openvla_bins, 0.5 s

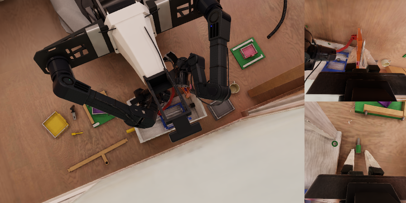R -94 5 1486, -54 32 78, -49 -87 1, 27. L 136 -139 1376, 0 15 99, 82 -56 9, 17. Camera 1494, 0 -15 -99

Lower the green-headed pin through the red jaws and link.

126 129 131 128 126 129 0 128 128 128 128 128 128 9
